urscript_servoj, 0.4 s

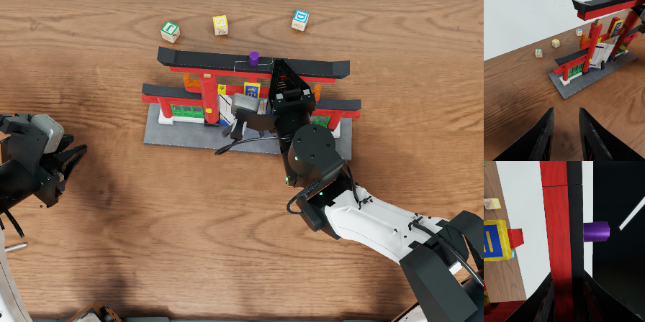R joints 36 96 42 56 24 -90, 420 -31 237, 98 20 2, -2 -1 100, 24. L joints 36 71 53 -46 57 60, 288 293 220, 70 -52 -50, -59 -80 0, 29. Camera 31 37 885, 33 -1 -94, 1 -100 1
servoj([0.6370, 1.6783, 0.7272, 0.9856, 0.4276, -1.5646]) # right
rq_move(189) # right
servoj([0.6265, 1.2330, 0.9167, -0.8071, 0.9912, 1.0393]) # left
rq_move(176) # left

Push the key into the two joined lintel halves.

servoj([0.6455, 1.7237, 0.7051, 1.0579, 0.4359, -1.5728]) # right
rq_move(224) # right
rq_move(175) # left
